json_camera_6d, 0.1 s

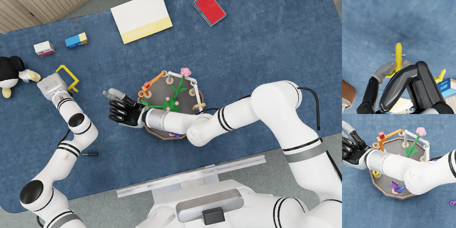R -186 -64 762, -55 -78 -32, -53 2 85, 46, tips -23 96 123, -38 135 140, -30 83 79, -44 83 63, -60 81 54. L -395 -90 971, 29 -9 95, -70 -70 15, 10, tips 15 101 115, 41 112 136, 32 81 77, 43 81 61, 56 86 48. Camera 1008, 0 -10 -99
{"right": {"position": [-0.186, -0.064, 0.762], "rotation": [0.652, -0.631, 0.420, -0.525, 0.025, 0.851], "gripper": 0.046, "thumb": [-0.023, 0.096, 0.123], "index": [-0.038, 0.135, 0.140], "middle": [-0.030, 0.083, 0.079], "ring": [-0.044, 0.083, 0.063], "little": [-0.060, 0.081, 0.054]}, "left": {"position": [-0.395, -0.090, 0.971], "rotation": [-0.653, 0.706, 0.272, -0.697, -0.702, 0.146], "gripper": 0.010, "thumb": [0.015, 0.101, 0.115], "index": [0.041, 0.112, 0.136], "middle": [0.032, 0.081, 0.077], "ring": [0.043, 0.081, 0.061], "little": [0.056, 0.086, 0.048]}}

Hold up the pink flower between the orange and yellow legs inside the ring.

{"right": {"position": [-0.194, -0.039, 0.784], "rotation": [0.682, -0.571, 0.458, -0.494, 0.102, 0.863], "gripper": 0.052, "thumb": [-0.023, 0.096, 0.123], "index": [-0.038, 0.134, 0.140], "middle": [-0.030, 0.083, 0.079], "ring": [-0.044, 0.083, 0.063], "little": [-0.060, 0.081, 0.054]}, "left": {"position": [-0.395, -0.090, 0.970], "rotation": [-0.653, 0.707, 0.272, -0.698, -0.701, 0.146], "gripper": 0.000, "thumb": [0.015, 0.101, 0.115], "index": [0.041, 0.112, 0.136], "middle": [0.032, 0.081, 0.077], "ring": [0.043, 0.081, 0.061], "little": [0.056, 0.086, 0.048]}}
